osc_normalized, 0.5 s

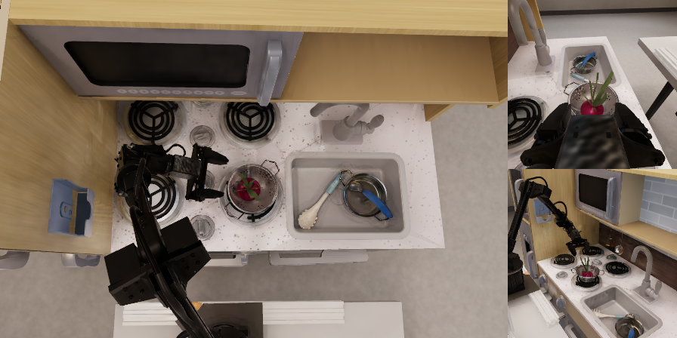R 299 11 183, -11 -89 -44, -99 12 1, 54. Camera 149 2 917, 22 -7 -97, -1 -100 7

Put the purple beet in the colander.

done
